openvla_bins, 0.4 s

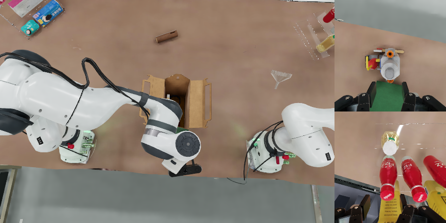R 1030 -481 973, 34 13 93, -34 -91 25, 56. L 51 178 878, -2 25 97, -98 16 -6, 48. Camera 1114, 1 -26 -96

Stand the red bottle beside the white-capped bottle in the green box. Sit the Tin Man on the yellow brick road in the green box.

131 130 137 128 128 128 157 128 134 148 128 128 128 136
